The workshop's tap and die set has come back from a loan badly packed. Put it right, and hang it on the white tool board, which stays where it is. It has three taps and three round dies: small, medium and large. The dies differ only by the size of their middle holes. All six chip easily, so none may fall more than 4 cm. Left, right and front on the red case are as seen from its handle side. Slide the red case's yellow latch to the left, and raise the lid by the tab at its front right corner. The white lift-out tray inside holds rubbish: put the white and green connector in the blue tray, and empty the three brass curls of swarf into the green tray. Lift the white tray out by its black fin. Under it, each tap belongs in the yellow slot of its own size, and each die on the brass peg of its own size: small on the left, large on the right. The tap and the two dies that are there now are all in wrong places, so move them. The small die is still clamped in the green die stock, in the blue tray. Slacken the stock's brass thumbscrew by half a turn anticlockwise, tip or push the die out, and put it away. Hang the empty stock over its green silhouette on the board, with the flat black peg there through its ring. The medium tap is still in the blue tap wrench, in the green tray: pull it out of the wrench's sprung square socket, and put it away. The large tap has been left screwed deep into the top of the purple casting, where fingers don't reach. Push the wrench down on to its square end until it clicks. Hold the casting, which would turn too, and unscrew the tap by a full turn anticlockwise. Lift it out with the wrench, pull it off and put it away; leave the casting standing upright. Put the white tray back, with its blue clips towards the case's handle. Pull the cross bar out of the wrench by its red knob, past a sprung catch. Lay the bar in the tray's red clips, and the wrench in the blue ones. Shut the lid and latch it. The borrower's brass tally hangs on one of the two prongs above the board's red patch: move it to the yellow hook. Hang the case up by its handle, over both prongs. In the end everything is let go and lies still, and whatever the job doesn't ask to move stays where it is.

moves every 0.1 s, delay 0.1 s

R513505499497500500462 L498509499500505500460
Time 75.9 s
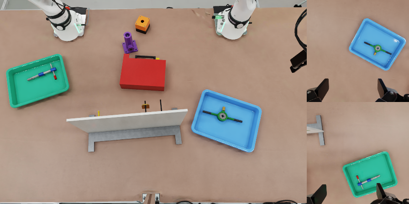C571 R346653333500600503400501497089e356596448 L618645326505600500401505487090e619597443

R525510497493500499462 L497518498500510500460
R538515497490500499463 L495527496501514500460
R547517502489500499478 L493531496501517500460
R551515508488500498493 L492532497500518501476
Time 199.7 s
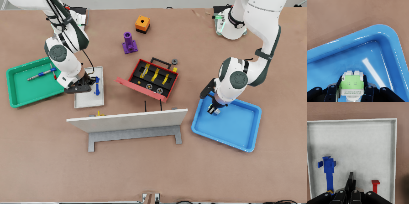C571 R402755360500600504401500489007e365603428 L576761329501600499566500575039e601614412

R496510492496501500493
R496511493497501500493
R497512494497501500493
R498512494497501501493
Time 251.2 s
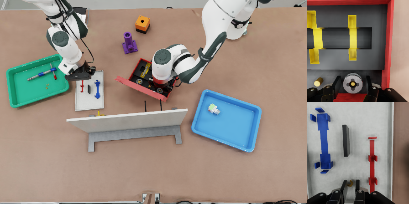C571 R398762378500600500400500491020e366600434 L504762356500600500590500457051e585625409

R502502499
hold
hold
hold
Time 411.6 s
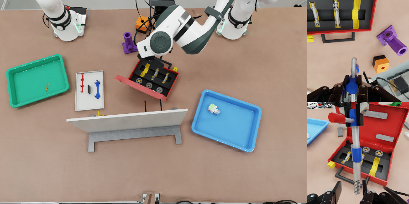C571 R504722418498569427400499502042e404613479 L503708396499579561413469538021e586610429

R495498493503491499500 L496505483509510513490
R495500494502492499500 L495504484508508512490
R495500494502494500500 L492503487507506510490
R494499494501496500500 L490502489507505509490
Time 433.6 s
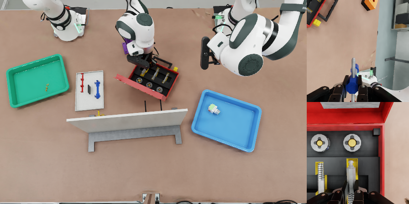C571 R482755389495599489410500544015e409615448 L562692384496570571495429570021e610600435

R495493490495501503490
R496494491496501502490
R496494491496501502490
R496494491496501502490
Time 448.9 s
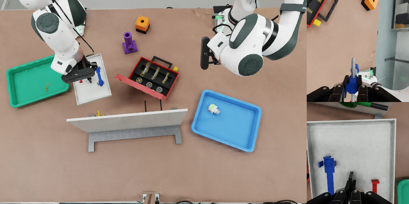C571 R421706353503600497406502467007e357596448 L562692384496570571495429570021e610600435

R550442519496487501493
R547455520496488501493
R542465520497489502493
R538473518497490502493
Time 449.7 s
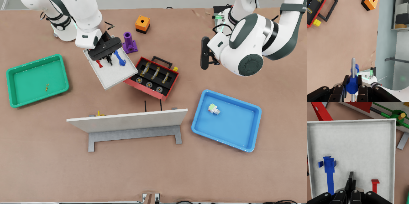C571 R447689365506600493415502447007e358596449 L562692384496570571495429570021e610600435

R530496509497492503493
R534502507497491502493
R536507506497491502493
R541510508497490501493
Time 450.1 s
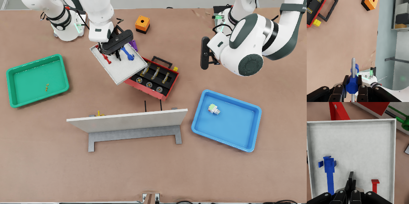C571 R457690369506599491421499439007e362596449 L562692384496570571495429570021e610600435

R534508506498492501493
R535512506498492501493
R536516506498491501493
R540520507498490500493
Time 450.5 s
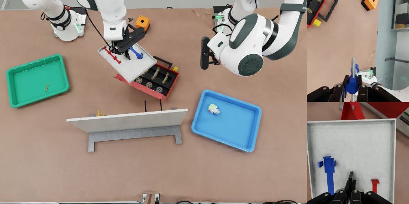C571 R466695373505599489427497432007e370597449 L562692384496570571495429570021e610600435

R533515505498492500493
R532519503498492500493
R532523501498492500493
R534527501498491500493
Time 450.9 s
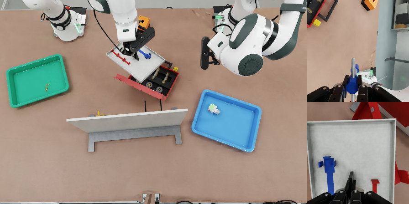C571 R475702375506599488433495426007e378599449 L562692384496570571495429570021e610600435

R528521500498493500493
R528524499498493501493
R529527497498492500493
R531531497498491500493e533515492
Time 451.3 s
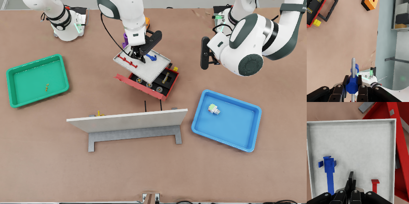C571 R482711376507599487439494421007e386602448 L562692384496570571495429570021e610600435

R525524496498493500493e526513493
R523528494498494500493
R522530490498493500493
R523534488498492500493
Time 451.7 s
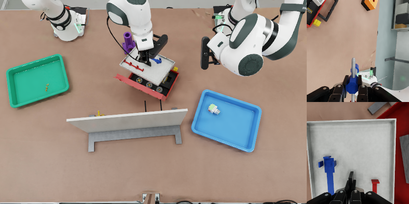C571 R488721377507599486445492417007e394606446 L562692384496570571495429570021e610600435

R519526490499494500493
R519526490499495500493
R518523490498495500493
R518521491498495499493
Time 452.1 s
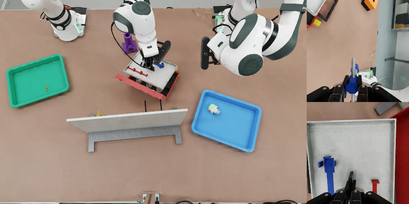C571 R491732375507599485451491414007e401610444 L562692384496570571495429570021e610600435

R514514492499496499493
R512512494
R509510494
R509508495499498499493
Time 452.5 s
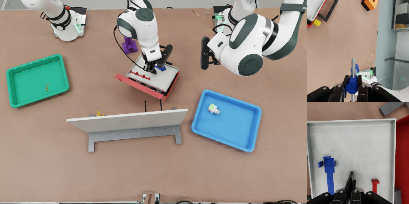C571 R493738374507599485453490412007e405613443 L562692384496570571495429570021e610600435

R508505496
R507504497
R507503497
R506503497
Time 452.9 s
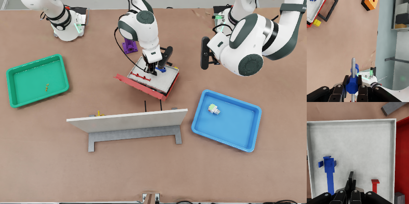C571 R494741374507599484454489412007e406615443 L562692384496570571495429570021e610600435

R506504497
R505505497
R505503497
R505501497
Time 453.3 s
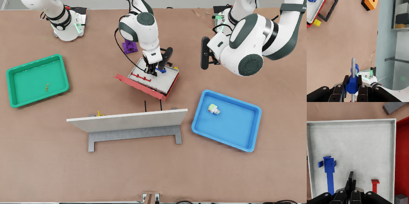C571 R494743374507599484454489412007e407615442 L562692384496570571495429570021e610600435

R505498497
R505496497
R505495497
R505495497
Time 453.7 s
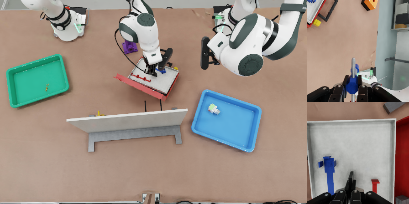C571 R494744374507598484454489412007e408616442 L562692384496570571495429570021e610600435

R504495497
R503497498
R501498499
hold
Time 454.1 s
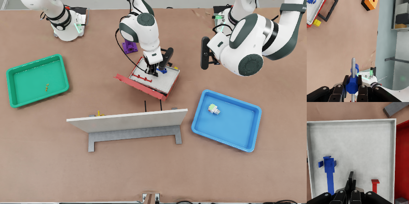C571 R495743374509598484455490412007e408616442 L562692384496570571495429570021e610600435

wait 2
R499503499
R500505499
R500507499
R501509499
R502510498
R503510497
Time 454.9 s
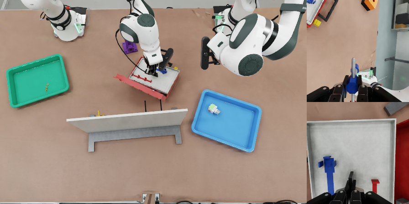C571 R495745374508598485455490412007e409617442 L562692384496570571495429570021e610600435

R504509499
R505507500
R505505503
R506503506
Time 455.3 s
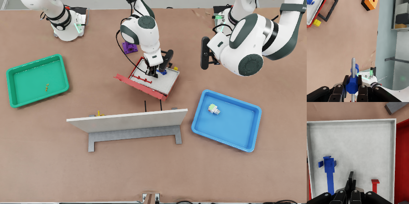C571 R495747373508598484455489412007e410618442 L562692384496570571495429570021e610600435

R507502508
R507501510
R507501510
R507501511
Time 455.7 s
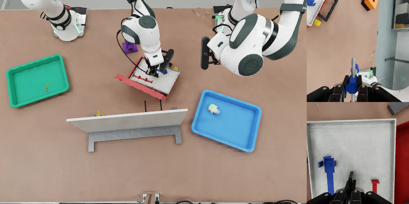C571 R496747375508599485456490411007e410618442 L562692384496570571495429570021e610600435

R506502510501502499493
R505502509502502498493
R504504506504502497493
R503505506506502497493
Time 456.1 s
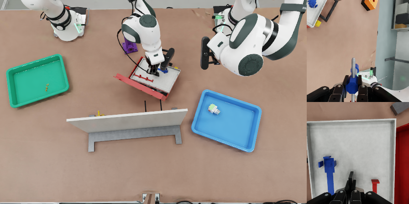C571 R497747376509599486455491411007e410618442 L562692384496570571495429570021e610600435

R502506505507501496493
R502507505507500496493
R500506505505500497493
R498504506503500499493
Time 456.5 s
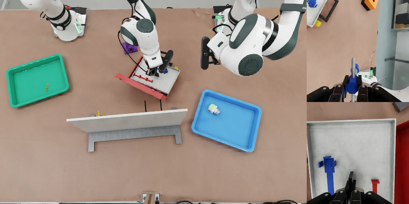C571 R496749376512599492454498411007e409618440 L562692384496570571495429570021e610600435

R496503506
R494503506
R492503506
R489503506
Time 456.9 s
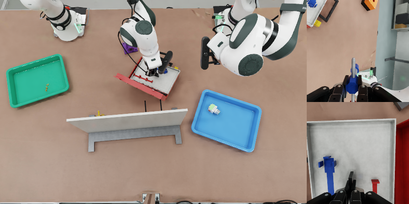C571 R496749376512599493454499411007e409618439 L562692384496570571495429570021e610600435

R489503506502500501493
R490503506
R492504505503500503493
R493506505504499505493
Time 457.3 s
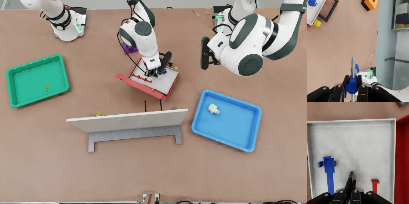C571 R494750377511599494454499411007e409619439 L562692384496570571495429570021e610600435

R495508504504499506493
R498509502504499507493
R499510501504500508493
R500511501504500509493
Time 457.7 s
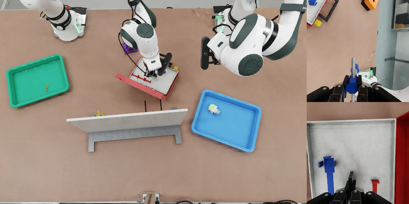C571 R494752377506600497454501411007e411620438 L562692384496570571495429570021e610600435

R499509500503500507493
R499506500501500505493
R499504500500500503493
R498502500
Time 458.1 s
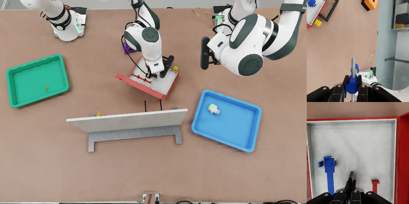C571 R494753377503600500455501411007e413622437 L562692384496570571495429570021e610600435

R498501500
R498501500
R498501500
R498501500
hold
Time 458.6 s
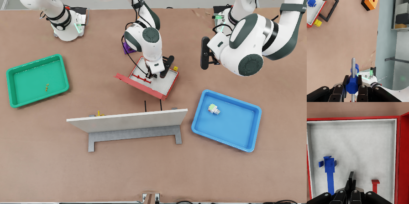C571 R494754377501600500455501411007e413623437 L562692384496570571495429570021e610600435

hold
hold
hold
hold
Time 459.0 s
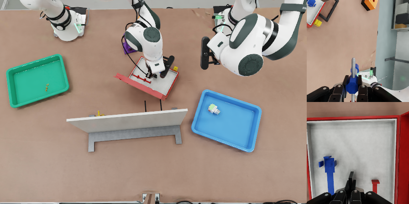C571 R494754377501600500455500411007e413623437 L562692384496570571495429570021e610600435

R500500500500501500520
R500499500500500500520
R500499500500500500520
R500499500500500500510
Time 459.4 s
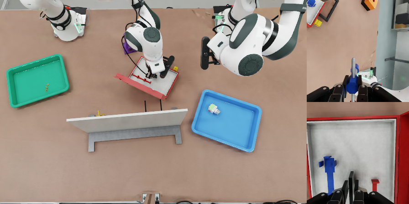C571 R494754377501600500454500411027e413623437 L562692384496570571495429570021e610600435

R500491500
R500482501
R500470501
R498461501
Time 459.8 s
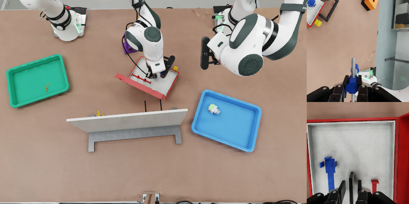C571 R495751377500600500454500411026e412621437 L562692384496570571495429570021e610600435

R499454507496505499509
R500452513492511499509
R502457522489516498509
R502465532487518497500
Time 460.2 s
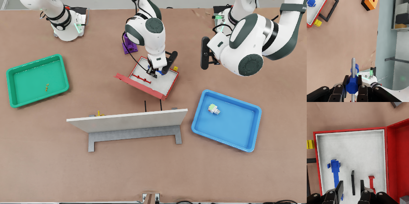C571 R498739377501600493446495416036e409618441 L562692384496570571495429570021e610600435

R501470537486519496500
R501472537485519495500
R500471536485519493500 L486506502
R499469535485519492500 L473511504
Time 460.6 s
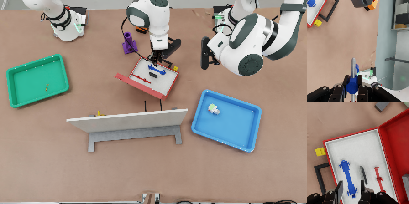C571 R501731386500597476430483431036e406613450 L562692384496570571496429570021e609600435

R498472531488516492500 L460516506
R496475528490514492500 L450521507
R495478524492512492500 L446524507
R493484518495508494500 L457521504502497500490
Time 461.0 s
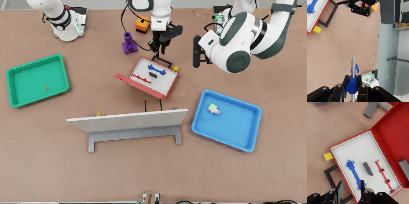C571 R504723393501593463418479447036e403610457 L552695387498572569497431572021e607600435

R493485518495508494500 L457521503502497500490
R493485518494509494500 L455520501502497500490
R493483520493510493500 L450520501502497500490
R492486520496507495500 L456516500502497500490
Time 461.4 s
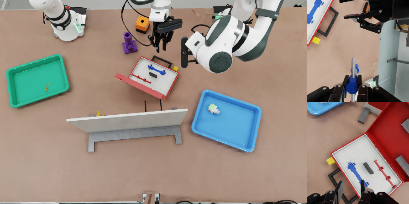C571 R505719396502589454412481457036e401608460 L542700389498572569496430572021e603602432

R492486520496507495500 L453517500502497500490
R492486518495508494500 L451518500502497500490
R492486518494509493500 L447520500502497500490
R491489517496507494500 L454517500503497500490
